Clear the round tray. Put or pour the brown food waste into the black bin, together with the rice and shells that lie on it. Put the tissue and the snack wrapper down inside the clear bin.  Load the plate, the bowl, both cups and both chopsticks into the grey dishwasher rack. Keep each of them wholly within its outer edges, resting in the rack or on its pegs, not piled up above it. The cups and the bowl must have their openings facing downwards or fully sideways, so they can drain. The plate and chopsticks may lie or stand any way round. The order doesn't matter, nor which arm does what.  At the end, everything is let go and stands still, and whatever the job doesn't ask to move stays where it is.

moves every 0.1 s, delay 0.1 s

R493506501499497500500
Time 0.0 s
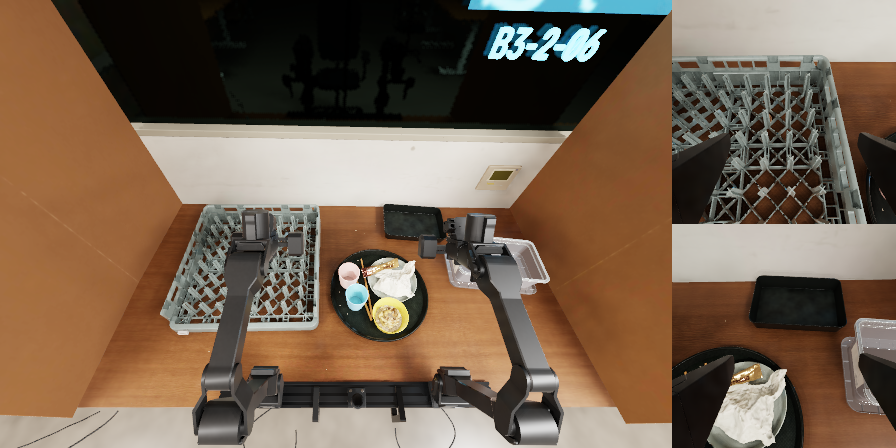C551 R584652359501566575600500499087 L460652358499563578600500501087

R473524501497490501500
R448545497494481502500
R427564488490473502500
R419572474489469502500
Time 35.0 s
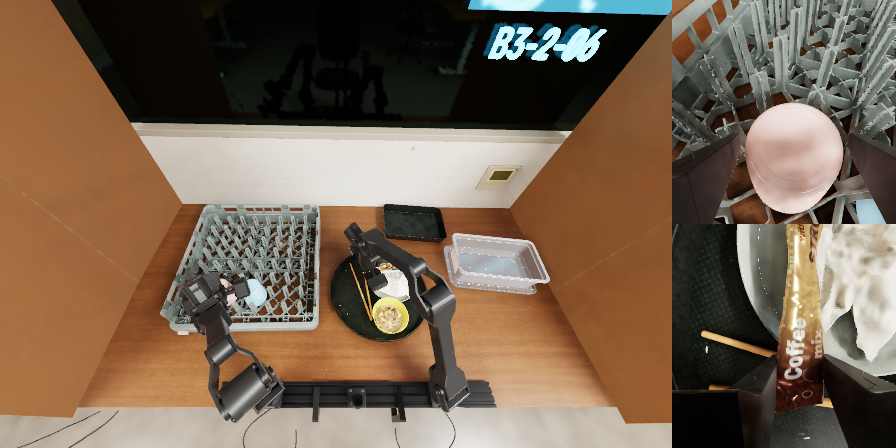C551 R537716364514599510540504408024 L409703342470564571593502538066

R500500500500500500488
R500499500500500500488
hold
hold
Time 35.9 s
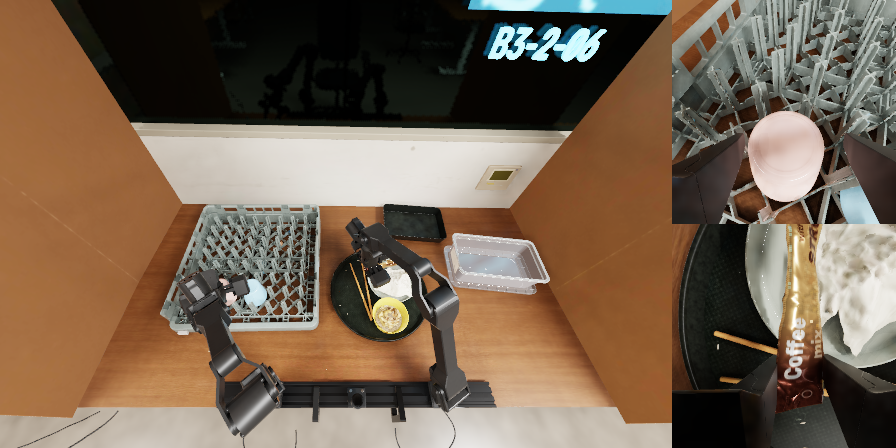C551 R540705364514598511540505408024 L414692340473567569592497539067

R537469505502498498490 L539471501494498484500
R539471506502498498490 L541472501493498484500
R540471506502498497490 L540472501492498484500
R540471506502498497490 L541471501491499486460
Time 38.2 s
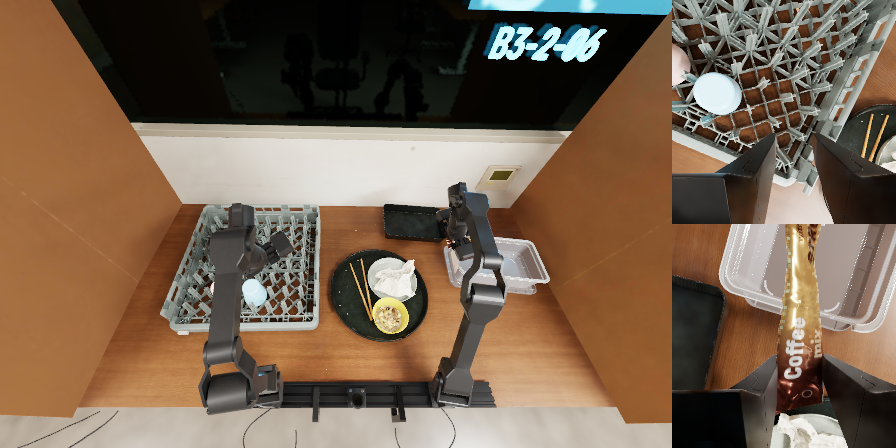C551 R618686377528596508510505401024 L456661341506592538583474549025

R574526498500519500490
R547517497500512500490
R519507498500505500490
R503501500
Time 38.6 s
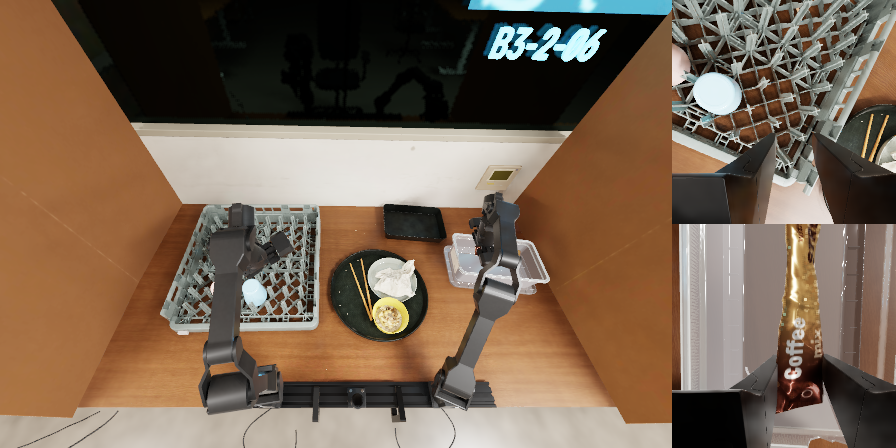C551 R639694375529596502491505401024 L456661341506592538583474549025

hold
hold
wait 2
L503501502
L511507509498502499500
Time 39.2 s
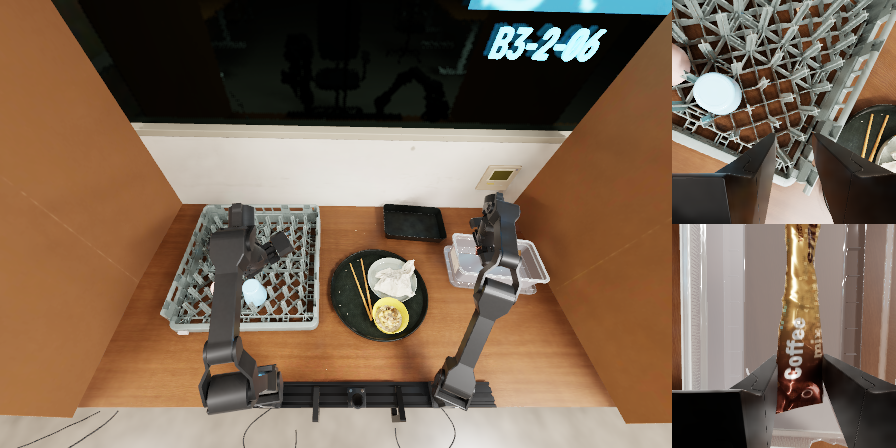C551 R639694375529596503492505400023 L456661341506592538584474549025

L524514517496504498500
L537521524494506497500
L550527526493508497500
L562534525491510498500
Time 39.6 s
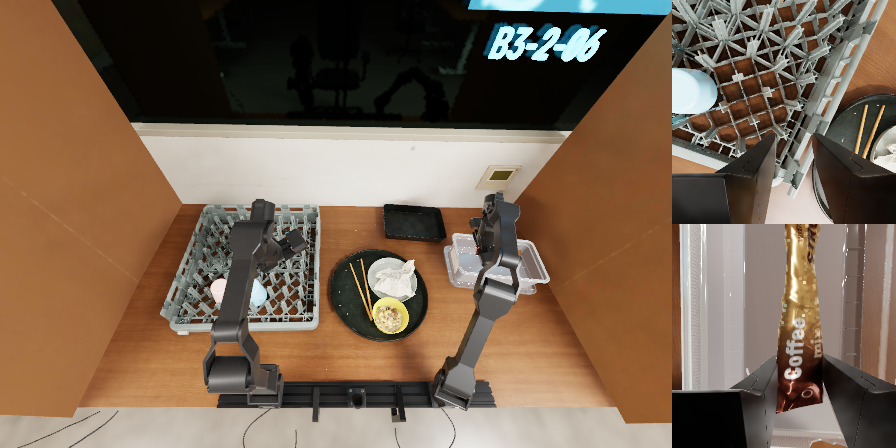C551 R639694375529596503492505400023 L470669349511595530587476544025

L573540520490510499500
L580545511490511501500
L583548501490511502500
L582549491491510503500
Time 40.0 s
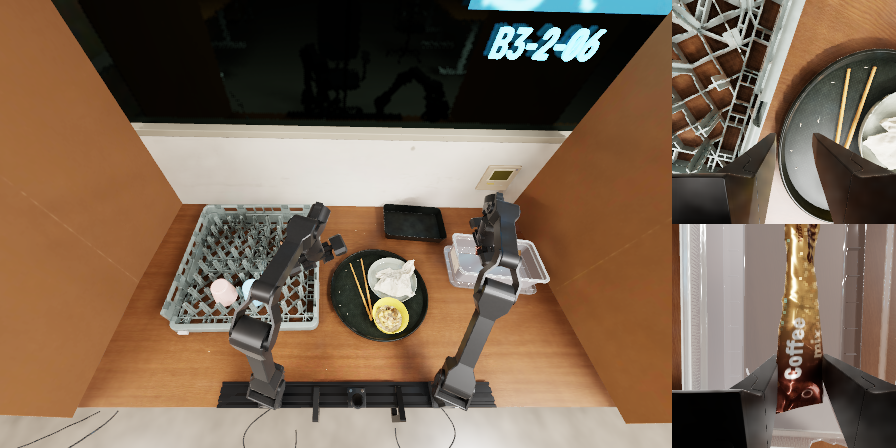C551 R639694375529596503492505400023 L501687353513598514593483532025

L576547483492509503500
L567544477493508504500
L554538476495507504500
L540529479497506503500
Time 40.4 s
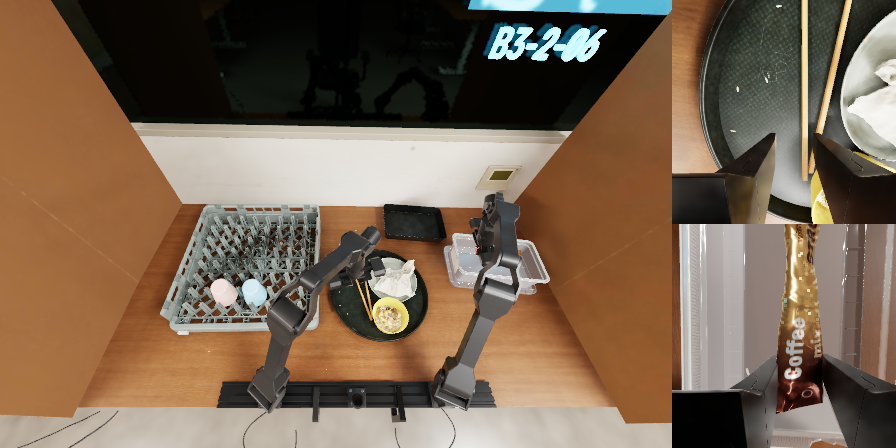C551 R639694375529596503492505400023 L529705343509600503597491522025

L523517487498503502500
L509506495
hold
hold
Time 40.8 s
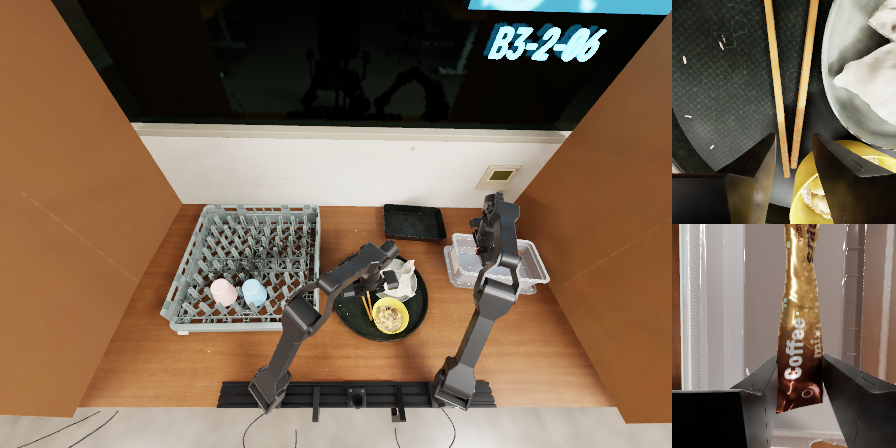C551 R639694375529596503492505400023 L534710340507600501598493520025

hold
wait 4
R499504502502500499490 L500503500500500500512
R498509503503500499490 L501506500500500499512
R498512503502500500490 L500509499500500500507
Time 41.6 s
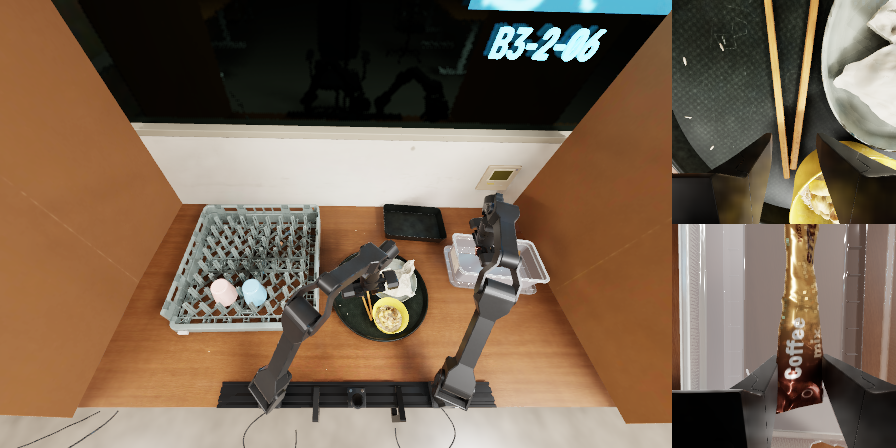C551 R638696376529595504492507401023 L534711340507600502598493520039

R499511502501500502490 L500509500
R500511501499500504490 L500509500
R500512500498500504490 L500509500
R500511500498500504490 L500509499
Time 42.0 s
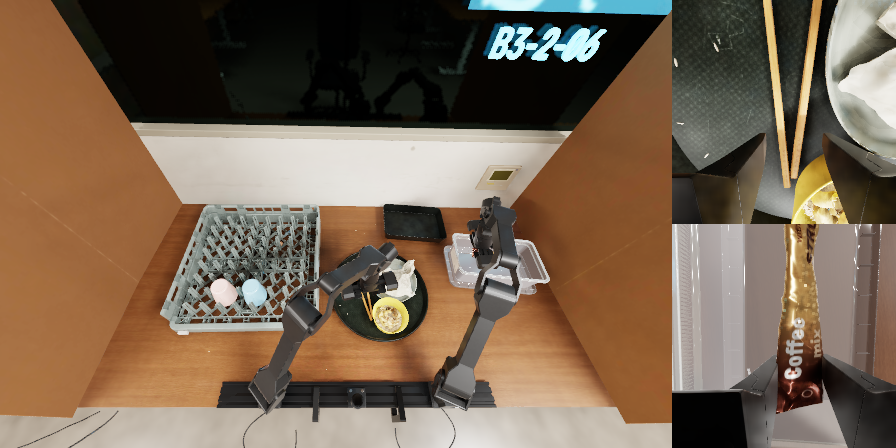C551 R638700376526597504491507401023 L534714340507600502598493520038

R500511500498500504490 L500510499
R500511500498500505490 L500509499
R500511500498500505490 L500509499
R500511500499499504490 L500509500
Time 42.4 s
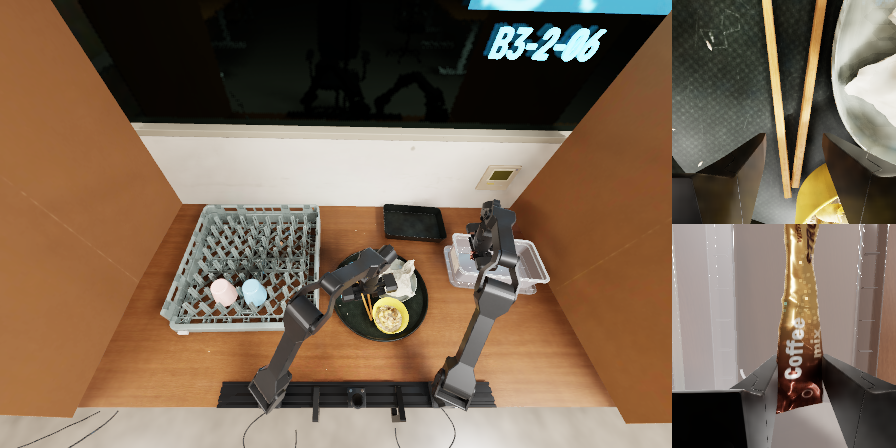C551 R638705376519598502490504401023 L535717340507600502598493520038

R500512500499499504490 L500509500
R500512500498500504490 L500509499
R499511501498500505490 L499509500
R500511500499500505490 L499508500
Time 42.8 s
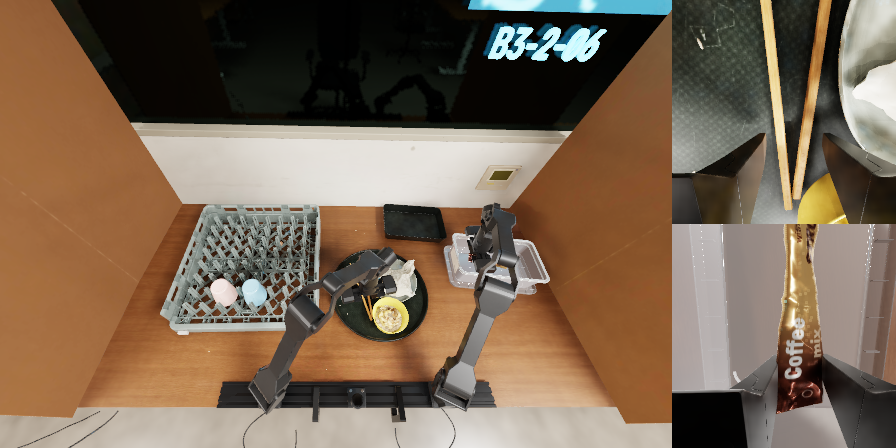C551 R638709376514599500491501400023 L535720340507600502598493520038

R500511500499500505490 L499507500
R500512500499500504490 L499506500
R499512500498500504490 L499505500
R499507500499500503514 L499503499500499500470
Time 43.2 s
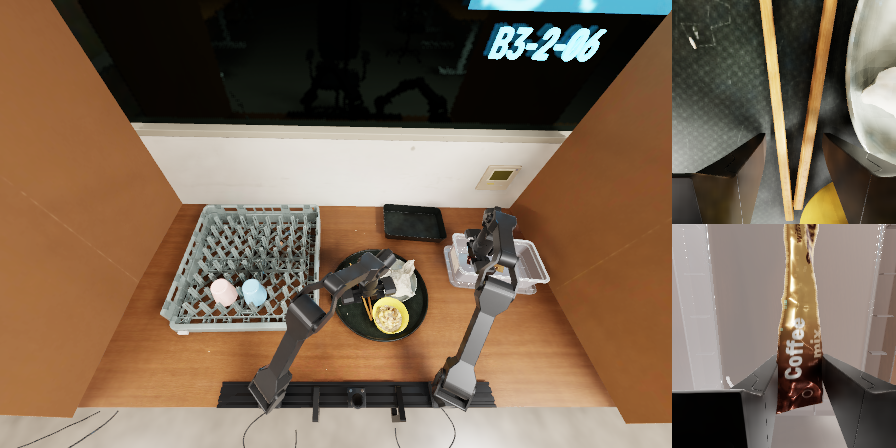C551 R638714376508600498490499400023 L535722340507600502598493520038

R500502500500500501512 L500502499500499500470
R500500500500500500508 L499501500500500500485
hold
hold
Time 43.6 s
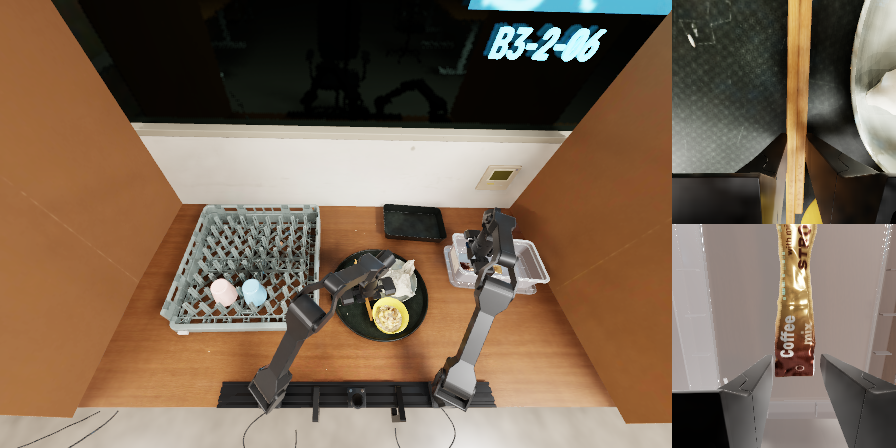C551 R638714376506600498490499400033 L535723340507600502598492521010

hold
hold
R500491500502500499500 L497490499
R500482500504500498500 L494479499
R500473500506500498500 L483468504501504500500
